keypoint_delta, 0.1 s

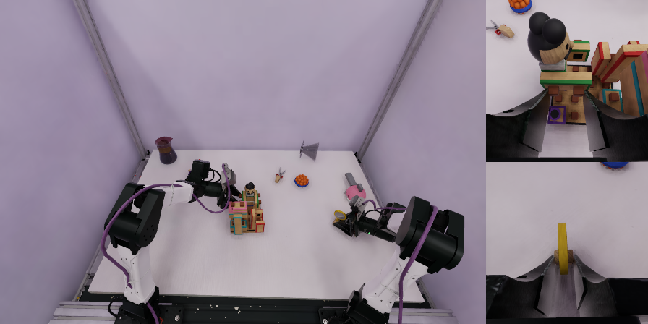R 377 800 450, -70 37 61, 65 -2 76, 24. L -19 725 508, 95 30 5, 5 0 -100, 45. Camera 825, 0 71 70, 100 1 0

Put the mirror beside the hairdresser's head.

R498486500514500517483501481 L498513499495508547499509458
